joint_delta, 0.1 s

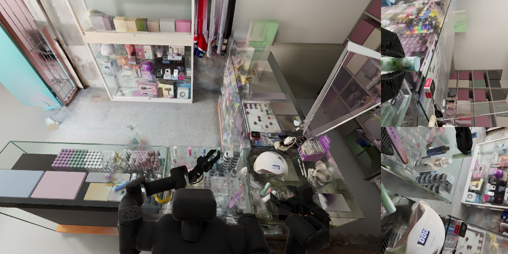R joints 23 -23 -71 -153 5 74 95, 267 -444 177, 76 29 -59, 37 -93 3, 95. L joints -49 24 -78 -97 49 0 30, 544 -161 77, 76 -64 -7, -65 -76 -2, 20. Camera -108 -3 1114, 64 3 -77, 4 -100 0

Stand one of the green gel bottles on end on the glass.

L503499498505492493499520
